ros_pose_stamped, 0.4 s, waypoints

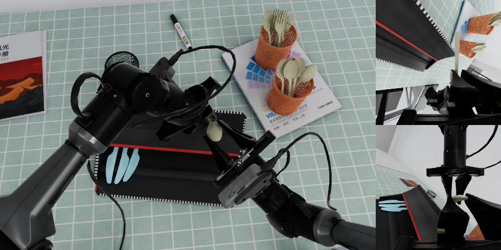R 273 -98 233, 80 59 12, 45 -72 53, 31. L 311 -85 221, 9 -55 -83, 44 -73 53, 17. Camera 66 -28 785, 38 -3 -92, -11 -99 -1
right_pose: {position: {x: 0.2731, y: -0.0977, z: 0.2328}, orientation: {x: -0.549, y: -0.375, z: -0.746, w: 0.027}}
right_gripper: {position: 0.0310}
left_pose: {position: {x: 0.3106, y: -0.0849, z: 0.2206}, orientation: {x: 0.929, y: 0.231, z: -0.021, w: 0.289}}
left_gripper: {position: 0.0169}

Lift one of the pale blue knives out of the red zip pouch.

right_pose: {position: {x: 0.3047, y: -0.1581, z: 0.2641}, orientation: {x: -0.690, y: -0.321, z: -0.649, w: 0.016}}
right_gripper: {position: 0.0000}
left_pose: {position: {x: 0.3022, y: -0.0107, z: 0.1790}, orientation: {x: 0.970, y: 0.126, z: 0.132, w: 0.161}}
left_gripper: {position: 0.0158}
